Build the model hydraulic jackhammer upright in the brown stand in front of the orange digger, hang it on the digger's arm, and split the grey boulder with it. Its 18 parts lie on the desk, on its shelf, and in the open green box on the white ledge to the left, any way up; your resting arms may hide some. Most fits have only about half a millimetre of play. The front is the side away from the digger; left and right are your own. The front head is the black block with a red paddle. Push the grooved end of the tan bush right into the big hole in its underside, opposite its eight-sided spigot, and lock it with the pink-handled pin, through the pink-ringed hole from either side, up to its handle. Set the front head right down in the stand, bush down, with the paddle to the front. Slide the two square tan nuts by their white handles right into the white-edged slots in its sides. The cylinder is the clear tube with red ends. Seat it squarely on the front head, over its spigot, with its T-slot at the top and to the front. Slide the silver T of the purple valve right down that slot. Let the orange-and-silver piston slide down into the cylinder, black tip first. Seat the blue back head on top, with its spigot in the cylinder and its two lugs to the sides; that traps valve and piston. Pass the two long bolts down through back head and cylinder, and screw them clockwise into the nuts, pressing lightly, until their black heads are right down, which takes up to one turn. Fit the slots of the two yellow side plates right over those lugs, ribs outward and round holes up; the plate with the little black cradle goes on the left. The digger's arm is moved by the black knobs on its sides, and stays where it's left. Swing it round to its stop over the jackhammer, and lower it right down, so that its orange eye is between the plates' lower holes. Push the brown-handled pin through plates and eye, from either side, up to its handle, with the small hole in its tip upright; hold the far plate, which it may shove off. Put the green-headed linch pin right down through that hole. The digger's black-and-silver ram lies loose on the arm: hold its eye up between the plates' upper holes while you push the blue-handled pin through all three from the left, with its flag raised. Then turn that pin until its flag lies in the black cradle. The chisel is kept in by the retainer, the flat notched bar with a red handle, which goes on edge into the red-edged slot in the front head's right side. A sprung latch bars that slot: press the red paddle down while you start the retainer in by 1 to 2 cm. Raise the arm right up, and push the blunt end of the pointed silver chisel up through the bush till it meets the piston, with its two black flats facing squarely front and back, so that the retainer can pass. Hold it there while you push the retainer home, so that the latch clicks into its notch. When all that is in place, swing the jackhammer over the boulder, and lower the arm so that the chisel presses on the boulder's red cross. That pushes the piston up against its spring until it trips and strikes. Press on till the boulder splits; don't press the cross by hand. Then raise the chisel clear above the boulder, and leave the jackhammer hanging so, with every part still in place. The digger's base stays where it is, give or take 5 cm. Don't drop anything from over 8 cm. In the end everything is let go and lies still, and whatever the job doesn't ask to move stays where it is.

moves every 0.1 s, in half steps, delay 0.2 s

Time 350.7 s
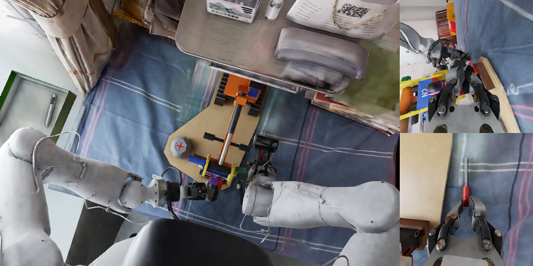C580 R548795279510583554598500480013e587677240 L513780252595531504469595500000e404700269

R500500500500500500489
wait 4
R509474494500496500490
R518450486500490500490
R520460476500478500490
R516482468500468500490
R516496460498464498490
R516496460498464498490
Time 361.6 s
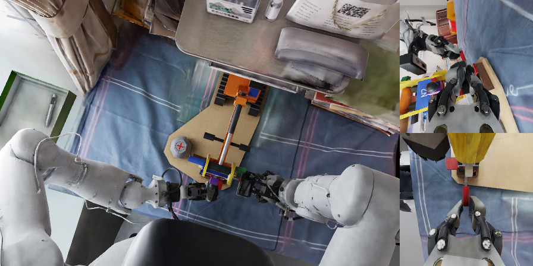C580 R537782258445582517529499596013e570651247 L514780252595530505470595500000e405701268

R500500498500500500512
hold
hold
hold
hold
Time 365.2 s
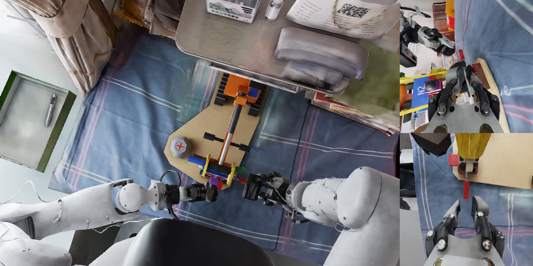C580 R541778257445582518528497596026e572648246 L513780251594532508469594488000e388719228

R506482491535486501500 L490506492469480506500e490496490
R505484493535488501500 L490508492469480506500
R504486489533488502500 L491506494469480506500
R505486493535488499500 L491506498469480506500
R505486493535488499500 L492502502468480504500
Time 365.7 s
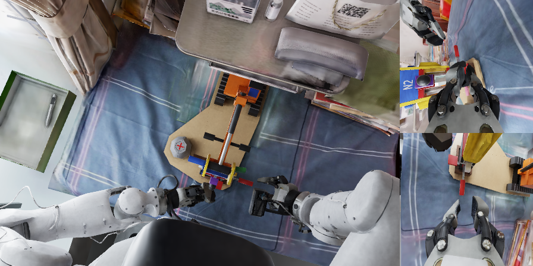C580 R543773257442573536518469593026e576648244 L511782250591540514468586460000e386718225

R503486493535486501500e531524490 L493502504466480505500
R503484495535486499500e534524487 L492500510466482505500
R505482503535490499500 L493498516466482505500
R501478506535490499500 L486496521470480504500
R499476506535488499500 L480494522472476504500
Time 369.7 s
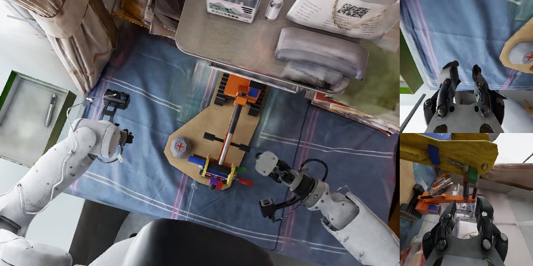C580 R536737274416493554491404474044e615685191 L442775295505598519597500477029e383715227

L493498507498494500500e484478524
L493498506
hold
hold
R486498509
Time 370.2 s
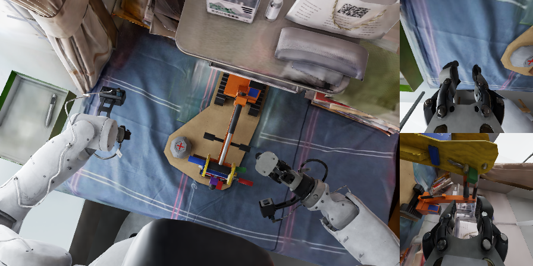C580 R536737274416493554491404474044e615685191 L440775296504599517598500482029e381712231

R475498517
R469494518
R479496508
R483496506
R483498507
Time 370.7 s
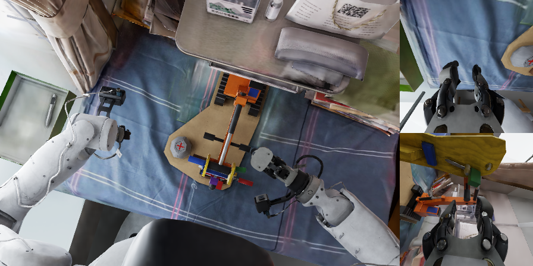C580 R533737277416494554491404475044e615686194 L440775296503599517598500482029e381712231

R481496508e494518501
R481496508500496502500e494518499
R483498507
R486500509
R487498507
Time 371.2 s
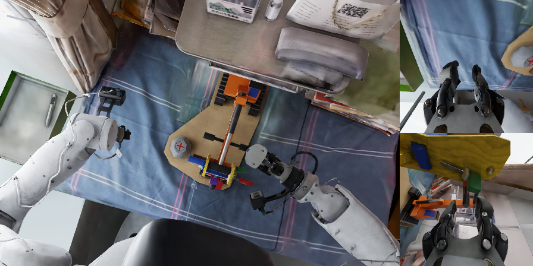C580 R529737279416493553491404474044e614689195 L440775296503599517598500482029e381712231

R493498504
R496498501
hold
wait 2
R498498500500500500460
R498498500500500500460
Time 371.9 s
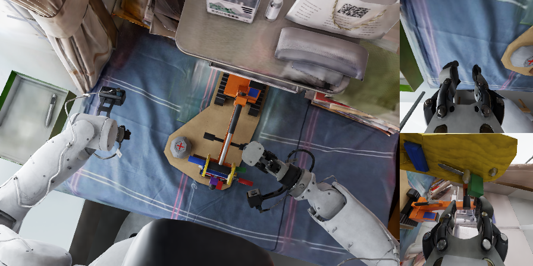C580 R528737280416493553492404475044e613690196 L440775296503599517598500482029e381712231

R498498500502500500469
R500502500500500500483
R500500500500500500483
R500500500500500500483
hold
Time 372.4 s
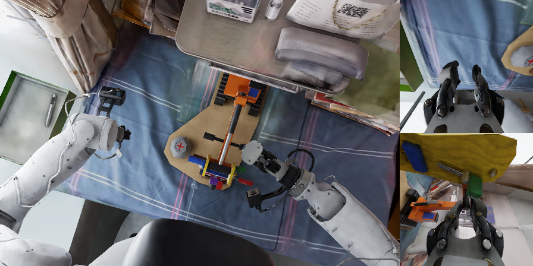C580 R527736280416493553492404474019e613689196 L440775296503599517598500482029e381712230

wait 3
R500488498488500502490 L480510504510494500500
R499476496475500507490 L461520510518486498500
R497462495468500513490 L447528502520482500500
R497450495468500515490 L447528502520482500500e478488443
R497446496468500515490 L447528500520484498505e484492440
R496444501468500515490 L445528503520484498505
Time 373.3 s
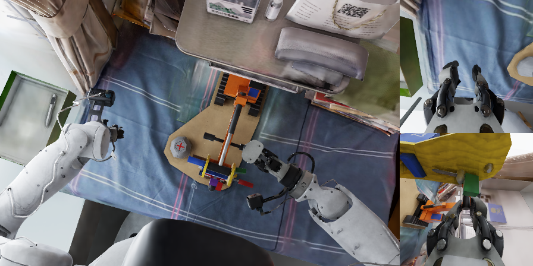C580 R527734280416500555496400494018e615686193 L433778299502595530600500491029e378712223

R483444507468508515490 L467520497510490498500
R470442512472514514490 L488510492
R463438518475516517490
R464434522475516517490 Le511510492
R467434527477518517490 Le512512489
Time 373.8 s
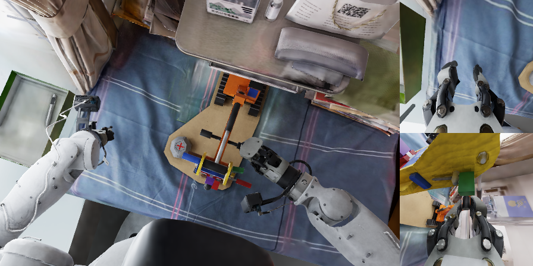C580 R524726280420510559508404528018e617681189 L425782300501592540600500499033e376711213

R469436531479518518490
R460442537485526517490
R449450543491532514490
R446454548494536511490
R449458551496536511490
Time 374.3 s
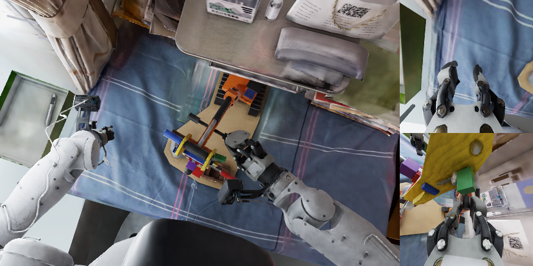C580 R514718285431517570527416547018e615681194 L426782300501591541600500499033e378712212

R471464537502522508490
R479464537504520509490 Le509510492
R478464543502526510490 Le511510492
R476466544502524510490e459512569
R488470531505514505490e474502542
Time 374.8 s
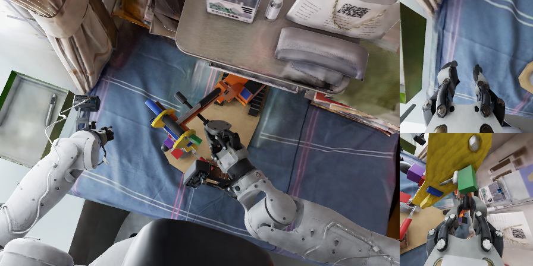C580 R503715292449520583543422545018e609688211 L425782300501591540600500499033e378713211

R494472530507512503490
R494472530505514505490
R494470532506514507490
R498472529505512505490
R499472527505512505490
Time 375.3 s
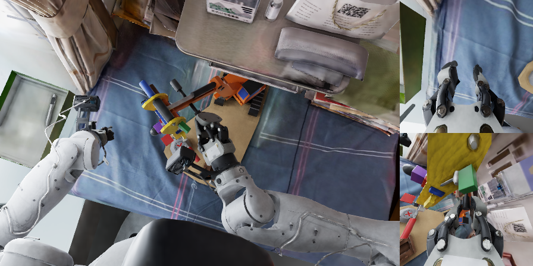C580 R499714297458521589551425542018e601691222 L425782300501591540600500499033e379713211

R500472529507512505490
R500472529507512505490 Le509508494
R501474526507510505490 Le509508494
R504474522507506503490
R507476517507504503490
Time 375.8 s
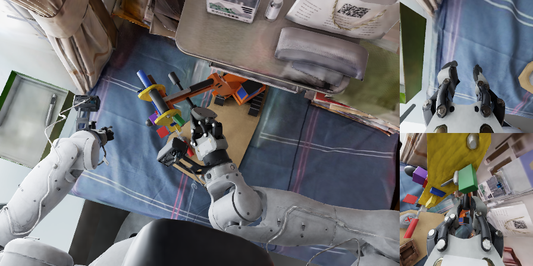C580 R496713300465521591556427539018e596693227 L425782300501591540600500499033e380714210

R509476516507504503490
R509476516507504503490
R509476516507504503490
R509476516507504503490
R509476516507504503490
R509476516507504503490
R509476514507504503490
R509476514507504503490
R509476514506504501490
R509476514506504501490
R509476514509502502490
R509476514509502502490
